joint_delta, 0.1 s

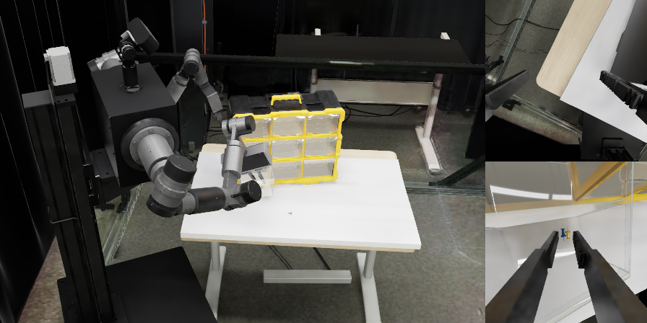R joints 151 -114 -142 -58 18 93 -8, 426 61 61, 44 10 -89, 83 -43 36, 19. L joints -109 -84 107 -134 -8 134 -24, 392 401 139, 30 1 -95, 2 -100 0, 92. Camera -256 -1453 1286, 31 76 -56, 93 -38 0

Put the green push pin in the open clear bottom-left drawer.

R504500505491501514500501
